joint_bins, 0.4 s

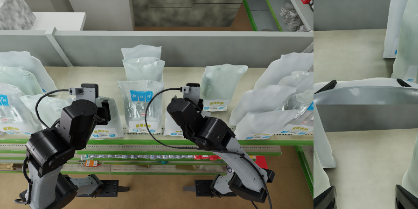R joints 53 92 123 -74 44 34, 306 -102 427, 87 -1 -49, -2 -100 -2, 62. L joints -41 83 135 -88 -34 -22, 264 203 484, 87 -2 -49, -2 -100 0, 61. Camera -7 7 988, 45 -1 -89, 0 -100 1

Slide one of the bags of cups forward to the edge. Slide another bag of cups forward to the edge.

136 149 189 97 141 125 160 100 111 120 148 92 138 157
